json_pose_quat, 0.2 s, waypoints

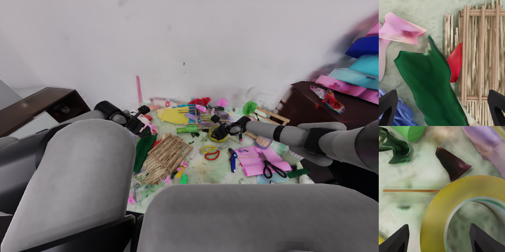R 575 -110 58, 41 39 -82, 70 -71 1, 58. L 505 311 176, 39 -24 -89, -60 -80 -5, 89. Base. Camera 64 60 663, 69 0 -72, 0 -100 0
{"right": {"position": [0.575, -0.110, 0.058], "rotation": [0.109, -0.883, -0.363, -0.279], "gripper": 0.058}, "left": {"position": [0.505, 0.311, 0.176], "rotation": [0.053, 0.920, -0.315, 0.228], "gripper": 0.089}, "base": [0.000, 0.000, 0.000]}

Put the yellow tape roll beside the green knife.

{"right": {"position": [0.576, -0.111, 0.050], "rotation": [0.106, -0.883, -0.362, -0.280], "gripper": 0.060}, "left": {"gripper": 0.090}}
